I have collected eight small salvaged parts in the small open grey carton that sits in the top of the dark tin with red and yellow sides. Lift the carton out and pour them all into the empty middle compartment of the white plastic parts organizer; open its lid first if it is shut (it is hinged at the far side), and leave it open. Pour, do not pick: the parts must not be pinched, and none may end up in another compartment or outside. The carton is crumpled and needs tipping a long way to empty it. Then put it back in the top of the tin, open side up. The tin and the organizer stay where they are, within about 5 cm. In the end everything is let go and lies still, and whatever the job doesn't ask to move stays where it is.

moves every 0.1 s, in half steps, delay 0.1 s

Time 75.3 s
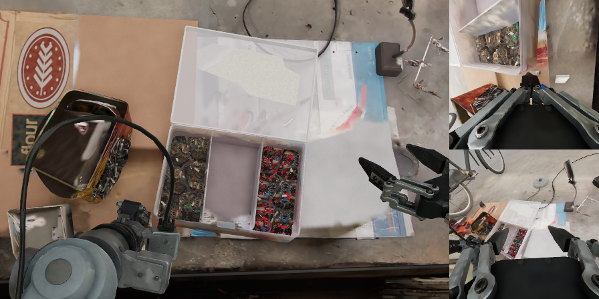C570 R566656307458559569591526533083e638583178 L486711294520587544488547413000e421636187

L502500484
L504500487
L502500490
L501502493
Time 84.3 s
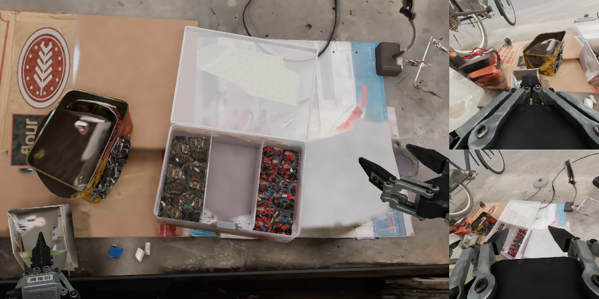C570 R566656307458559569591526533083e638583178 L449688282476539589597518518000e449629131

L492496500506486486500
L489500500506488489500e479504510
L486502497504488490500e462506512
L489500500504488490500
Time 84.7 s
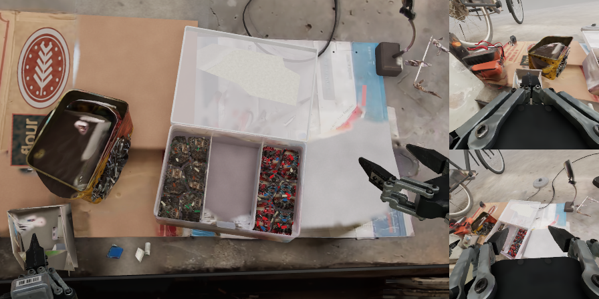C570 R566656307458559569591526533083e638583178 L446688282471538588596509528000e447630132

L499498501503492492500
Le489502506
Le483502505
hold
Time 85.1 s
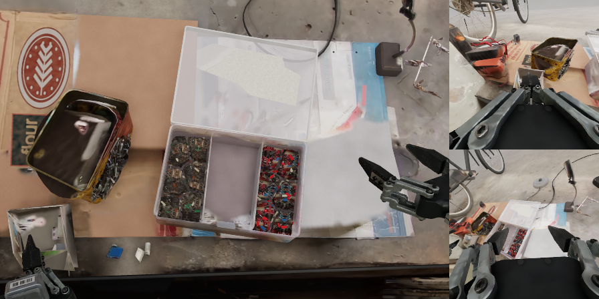C570 R566656307458559569591526533083e638583178 L445688281469538587595505531000e444630133

hold
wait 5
L507496504503502500500e487502507
L524482521507504499500e462510526
L543470536511506494500e430516552
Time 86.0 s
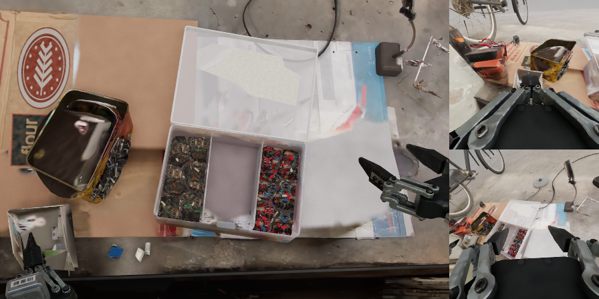C570 R566656307458559569591526533083e638583178 L447687283470536588595504531000e438631137

L553466537513506493500e403516575
L546482522510506496500e387506591
L527504505504506499500e382494596
L495526486496504504500e386480595
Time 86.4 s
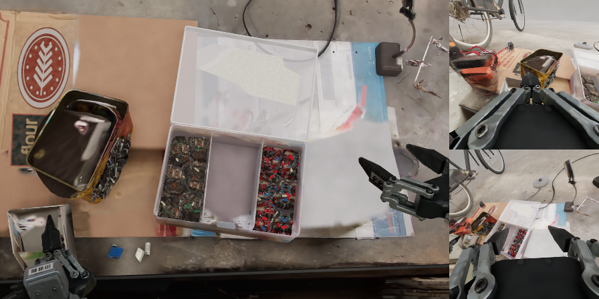C570 R566656307458559569591526533083e638583178 L454683287473532591596498529000e420631151

L466534474491500508500e400472584
L455532474493496510500e424470566
L466522483494498508500e456480541
L487510493e483490517
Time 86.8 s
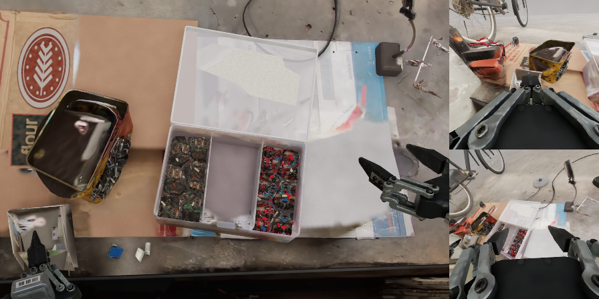C570 R566656307458559569591526533083e638583178 L446689282469535589595505531000e404627164

hold
hold
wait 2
L501502501501500499540
L501504501501500499540
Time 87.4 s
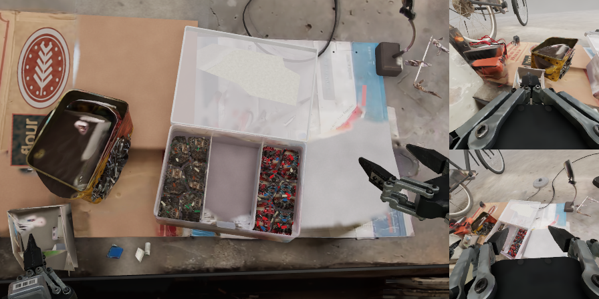C570 R566656307458559569591526533083e638583178 L445690282469535589595505531008e402627166

L500510503501500501540
L501512504504500501540
L503512506504500501540
L501514504501500501540
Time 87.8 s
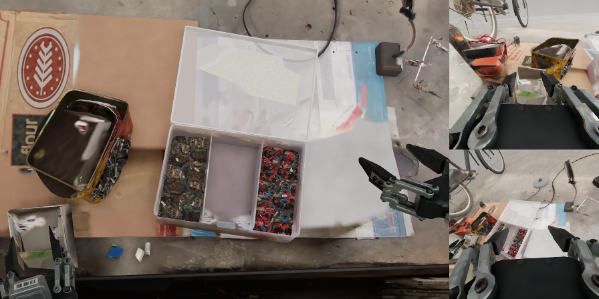C570 R566656307458559569591526533083e638583178 L445692283469533589595505531067e403628166

L501512504503502500535
L501512504504502501522
L500518506503500503510
L501522507504500501500
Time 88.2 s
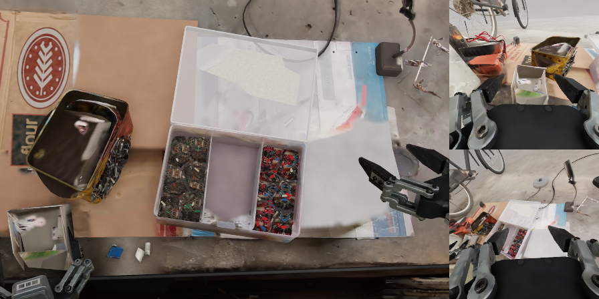C570 R566656307458559569591526533083e638583178 L445694284469531590595505531101e405629167

L498526513
L496530516503502503500
L496520513
L497516511
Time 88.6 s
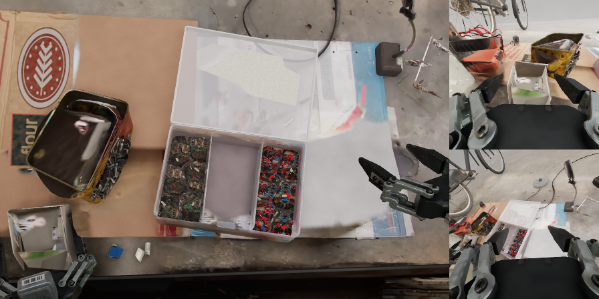C570 R566656307458559569591526533083e638583178 L444699286469528591595505531101e408630168

L498512513
L497512514
L496512513
L498508510
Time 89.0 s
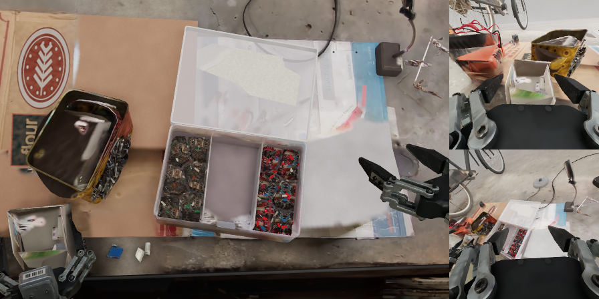C570 R566656307458559569591526533083e638583178 L444701289469528591595505531101e409631170

L498506510
L497508511
L497508511
L497506506
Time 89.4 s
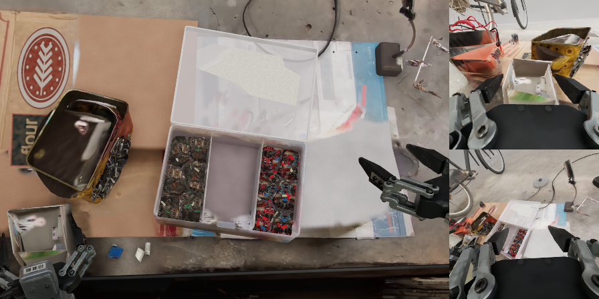C570 R566656307458559569591526533083e638583178 L443702290469528591595505531101e409632171

hold
hold
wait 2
L501500501500500500494
L501500501500500500494
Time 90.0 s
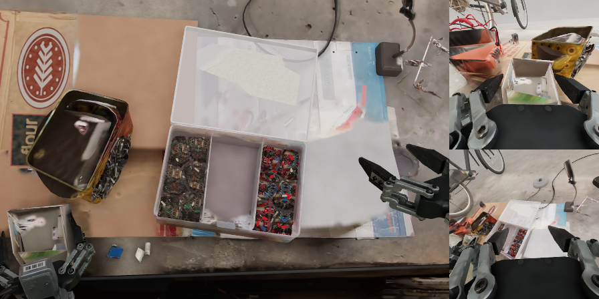C570 R566656307458559569591526533083e638583178 L443703291469528591595505531100e410632171

L500500500500500500488
L500500500500500500488
L500500500500500500488
L500500500500500500488
